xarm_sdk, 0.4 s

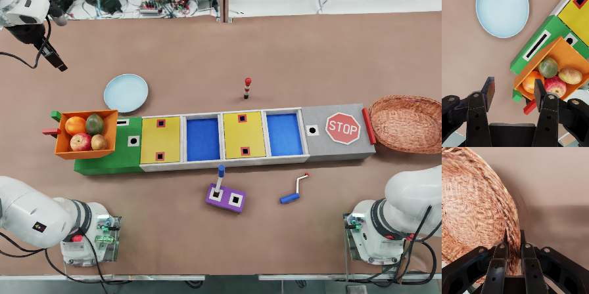R 340 -885 62, 6 49 -87, -11 -86 -50, 12. L 436 512 390, 0 0 -100, -76 -65 0, 50. Camera -80 9 1036, 34 2 -94, -1 -100 -2
right.set_servo_cartesian([340.0, -885.1, 62.4, -150.2, 0.2, -6.9])
right.set_gripper_position(119)
left.set_servo_cartesian([435.6, 512.2, 390.4, -180.0, 0.1, -49.1])
left.set_gripper_position(495)

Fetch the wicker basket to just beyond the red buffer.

right.set_servo_cartesian([334.9, -879.6, 50.0, -150.0, 0.2, -5.9])
right.set_gripper_position(0)
left.set_servo_cartesian([435.5, 512.2, 390.3, -180.0, 0.1, -49.2])
left.set_gripper_position(501)
